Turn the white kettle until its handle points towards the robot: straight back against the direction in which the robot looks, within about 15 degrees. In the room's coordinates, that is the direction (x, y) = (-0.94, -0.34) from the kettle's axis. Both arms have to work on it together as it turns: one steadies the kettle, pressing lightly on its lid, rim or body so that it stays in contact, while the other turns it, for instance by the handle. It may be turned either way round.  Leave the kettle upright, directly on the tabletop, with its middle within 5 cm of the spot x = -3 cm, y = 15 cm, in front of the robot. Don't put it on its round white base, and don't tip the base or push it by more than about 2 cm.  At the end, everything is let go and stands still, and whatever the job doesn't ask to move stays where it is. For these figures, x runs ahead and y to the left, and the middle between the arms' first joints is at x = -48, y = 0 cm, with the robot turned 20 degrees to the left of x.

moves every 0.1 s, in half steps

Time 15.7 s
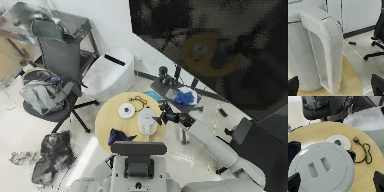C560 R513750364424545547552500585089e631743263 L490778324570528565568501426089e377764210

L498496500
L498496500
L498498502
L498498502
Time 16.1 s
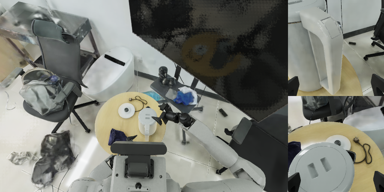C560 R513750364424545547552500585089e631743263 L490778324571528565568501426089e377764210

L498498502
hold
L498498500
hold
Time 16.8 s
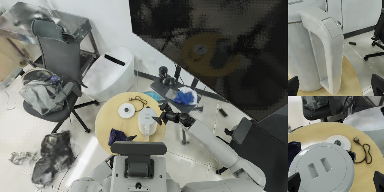C560 R513750364424545547552500585089e631743263 L490778324570528566568501427089e377764210

done
